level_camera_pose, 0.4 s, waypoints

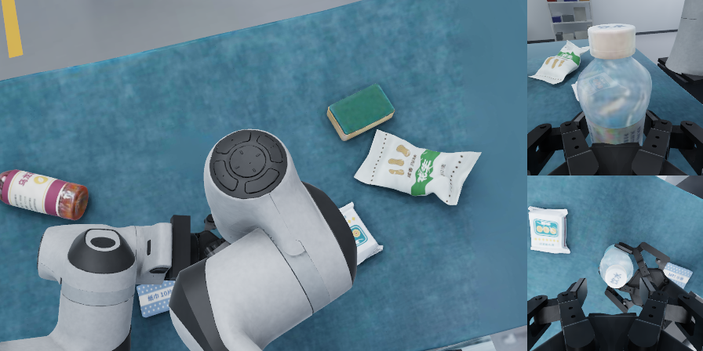R -14 800 175, 0 100 1, -79 0 -61, 60. L -9 932 174, 94 34 4, 4 0 -100, 51. Camera 1010, 0 95 32, 100 0 0
R496700294500600501421500439060 L498733294594534504504500400051

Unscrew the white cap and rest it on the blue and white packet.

R495710294500600500421500439060 L498735293594535504504500400012
